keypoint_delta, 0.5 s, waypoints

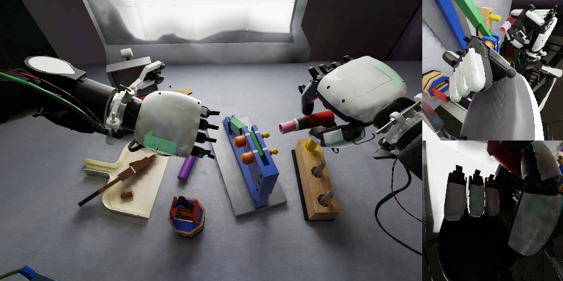R 165 363 289, -73 68 9, 26 41 -87, 23, tips 47 96 69, 48 47 72, 23 73 8, 36 71 -7, 49 71 -22. L -63 407 261, 11 99 -10, 97 -12 -20, 34, tips 27 -103 76, 27 -42 79, 18 -73 13, 35 -70 1, 50 -70 -13. Camera 500, -3 82 57, 100 4 0

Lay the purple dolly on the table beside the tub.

R491504497506509481494490520t500500500 L512535494468512537461491553t500501500i500499500
